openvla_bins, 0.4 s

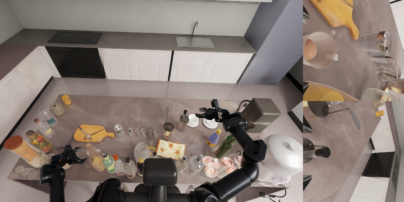R 376 91 1178, -70 -9 71, 64 -52 57, 66. L -517 408 1133, 62 1 78, 63 60 -50, 92. Camera 1241, 3 -67 -74

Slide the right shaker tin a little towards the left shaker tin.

121 138 137 126 142 138 190 128 128 128 128 128 128 223
